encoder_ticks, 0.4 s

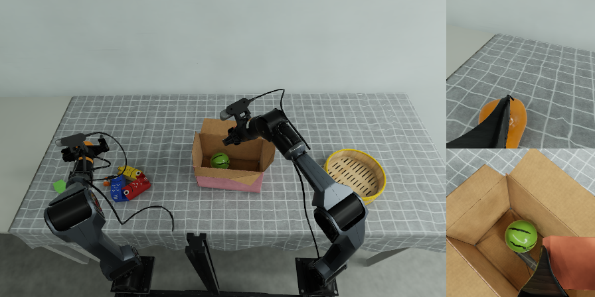R joints 33 100 -101 2 60 -4, 372 -34 264, 50 34 -79, 58 -81 2, 35. L joints 34 93 -44 29 -28 -24, 406 514 163, 88 33 -35, 35 -94 1, 98. Camera -154 -21 939, 57 3 -82, 2 -100 -2
2426,3182,896,2066,2726,2006,35,2440,3102,1547,2381,1726,1771,98

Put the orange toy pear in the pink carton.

2450,3277,799,2085,2804,1986,23,2511,3214,1557,2368,1588,1834,99
